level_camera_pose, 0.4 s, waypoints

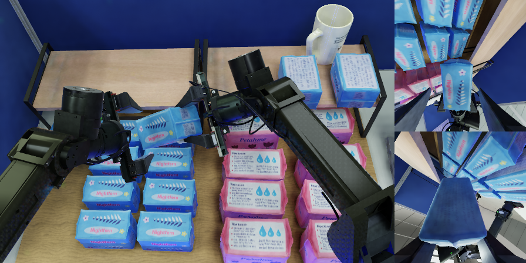R -74 633 433, -91 41 -2, 25 50 -83, 58. L -142 623 409, 45 71 55, -23 -50 83, 88. Camera 859, -5 83 55, 100 6 0
R482658358409541498525550417058 L464656352545571555477450583088

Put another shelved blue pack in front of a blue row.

R482658358409541498525550417017 L469663359544570555477449583089
